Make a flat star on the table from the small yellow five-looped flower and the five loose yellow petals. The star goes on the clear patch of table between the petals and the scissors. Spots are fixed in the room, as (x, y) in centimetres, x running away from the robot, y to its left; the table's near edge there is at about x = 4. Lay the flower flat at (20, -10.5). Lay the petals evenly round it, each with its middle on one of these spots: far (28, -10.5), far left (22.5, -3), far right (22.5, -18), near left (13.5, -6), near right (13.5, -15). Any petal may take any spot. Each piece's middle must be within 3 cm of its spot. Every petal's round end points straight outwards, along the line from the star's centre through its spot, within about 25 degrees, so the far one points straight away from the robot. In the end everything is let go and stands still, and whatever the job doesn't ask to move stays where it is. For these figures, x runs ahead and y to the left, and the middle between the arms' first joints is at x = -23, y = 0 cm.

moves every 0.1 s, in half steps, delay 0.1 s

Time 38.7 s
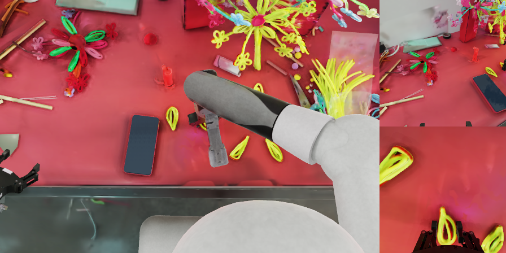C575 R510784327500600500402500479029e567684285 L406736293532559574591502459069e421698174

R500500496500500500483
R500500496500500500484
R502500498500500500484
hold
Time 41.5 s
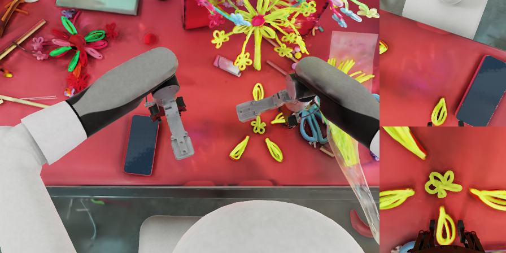C575 R564784331500600500478500598038e608682275 L487767327502600496404501472045e424682284

Re496490506 L500498506508524503500
Re496490506 L500498500502508502500
R502498504
hold
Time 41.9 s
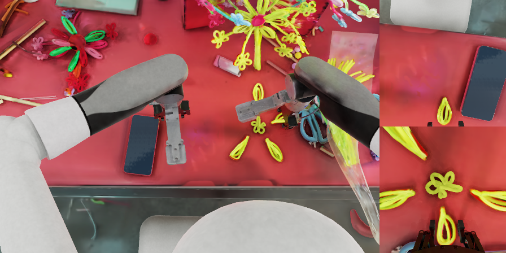C575 R564784331500600500478500597038e607681276 L488767327500600500401500487045e426678286

hold
hold
R500486498 L500530500
R500470500 L500560498500504500500
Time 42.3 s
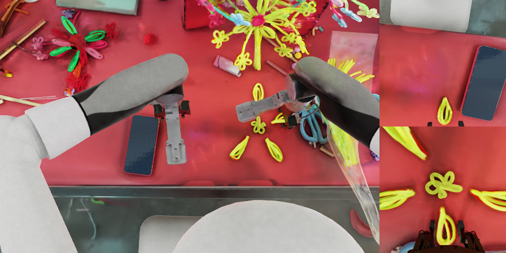C575 R564784331500600500478500597038e608680275 L488768328500600500401500487045e426678286

R513450491 L499574492
R525436484 L499570492e520516503
R550426469 L500552494e516506505
R565424458 L498534498
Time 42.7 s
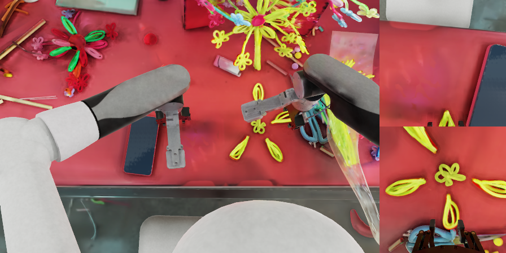C575 R567774328500600500477500597038e614675272 L488781327501600500401500489045e429682286

R577432451 L500518502
R575442449e564448436 L500514498
R575450447e558452432 L500508500500500500467
R575450449 L500506500500500500467
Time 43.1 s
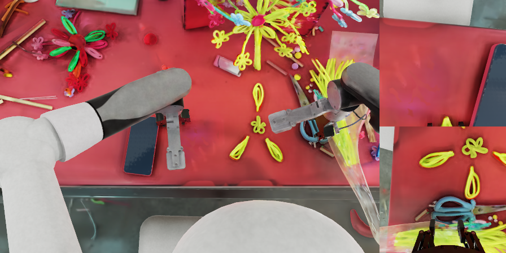C575 R581761317500600500477500597038e627666261 L488784327500600500401500489040e431683287

R558462462 L500504498500500500477
R540474473 L500502498500500500488e502486506
R519488485 L500502498500500500488e502486506
R508496493 L500502498500500500488
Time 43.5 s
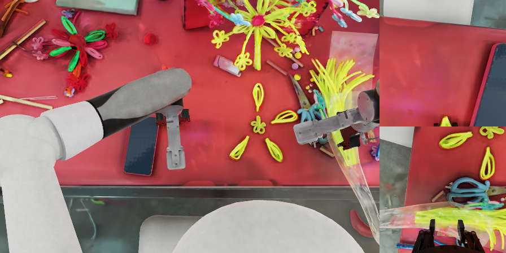C575 R591755311500600500478500597038e634661250 L488785327500600500401500488024e431682287

hold
hold
hold
L500482498
L500464498
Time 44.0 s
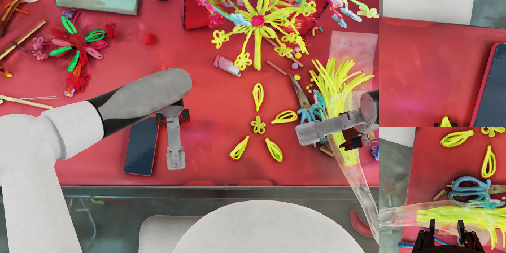C575 R592754310500600500478500598038e635661249 L488784327500600500401500489024e431681288

L525450508502480500490
L551446513502460500490
L603460515502430498490
L638476521502406498490e610510527
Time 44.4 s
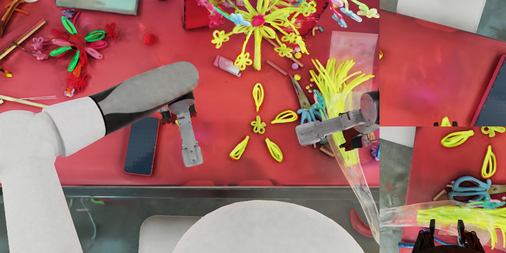C575 R592754310500600500478500598038e635661249 L495776328499600500406499466024e435680289

L655496514500398498490e640520519
L650502518502398500490
L617522510500424500490
L587534506500450498490
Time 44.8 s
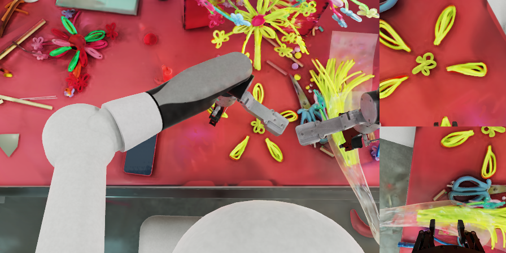C575 R592754310500600500478500598038e635661249 L523776331500600500452500412023e459685291

L540540505500472500490
L514536501500492500490
L500522504502500500514
L500508504502500500512
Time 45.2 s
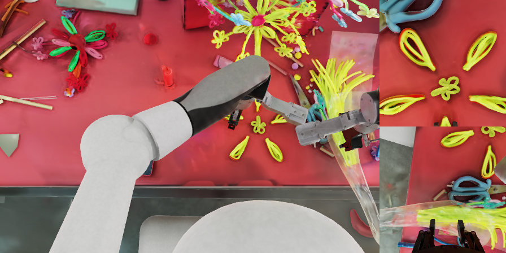C575 R592754310500600500478500598038e635661249 L531783331500600499468500405024e471689288

L500500506502500500510e506486504
L500498506e506486506
L497496512
L499496508
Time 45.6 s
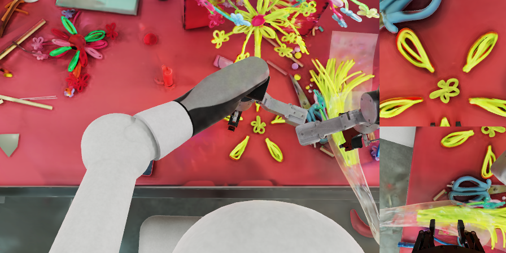C575 R592754310500600500478500598038e635661249 L531784331501600499468499405035e472689288

L501496508
L500496506
L498498504
hold
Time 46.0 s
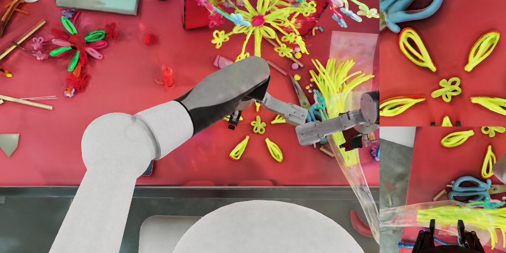C575 R592754310500600500478500598038e635661249 L531784332501600500468500405035e472689288

hold
hold
L500486500
L500474500
L484458499
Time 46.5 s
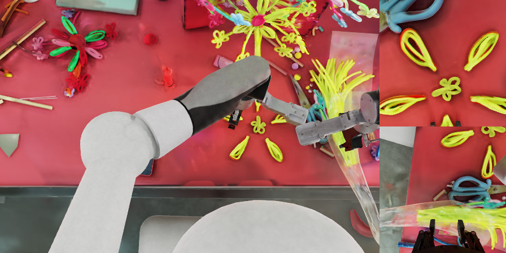C575 R592754310500600500478500598038e635661249 L531782332500600500468501405035e470687289

L468448494
L437442492
L415440490
L403446488e393444511
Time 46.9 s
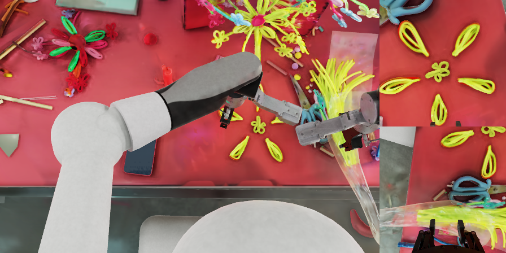C575 R592754310500600500478500598038e635661249 L522772330500600500467500406035e458682292

L405452488e402442505
L401458493
L403462488
L403466484
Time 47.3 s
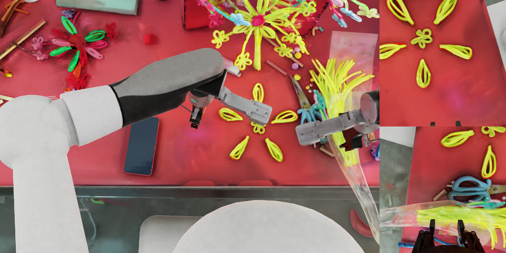C575 R592754310500600500478500598038e635661249 L504763327501600500467501406035e438672292

L403468484
L405470486e424452469
L405470486e429450465
L425474493
